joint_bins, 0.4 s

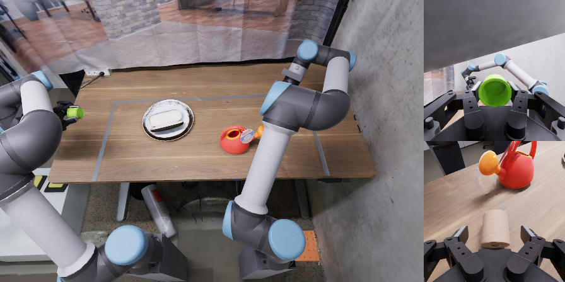R joints -205 -39 53 -59 -81 -172, 628 -353 100, -56 43 -71, 60 80 1, 84. L joints -146 -51 69 2 -144 196, 425 462 339, 0 -98 19, -100 0 0, 42. Camera -134 -32 1042, 52 1 -86, -3 -100 -2

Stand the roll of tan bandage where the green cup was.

128 130 137 117 128 128 254 128 128 128 128 128 128 6
